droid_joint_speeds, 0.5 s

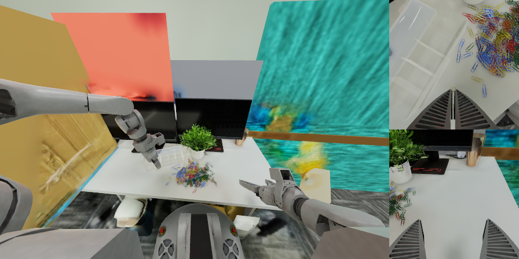R joints -119 0 16 -174 8 -77 9, 198 -264 106, 74 3 -67, 2 -100 -2, 119. L joints -42 64 125 -114 -101 62 8, 314 239 76, 13 -12 -98, -68 -73 0, 4. Base. Camera -122 29 603, 85 -1 -52, 0 -100 0

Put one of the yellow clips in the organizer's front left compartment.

[0.00, 0.00, 0.00, 0.00, 0.00, 0.00, 0.00, 0.01, -0.11, -0.22, 0.23, 0.29, 1.34, -0.12, -1.43, 0.98, 0.000, 0.000, 0.000]
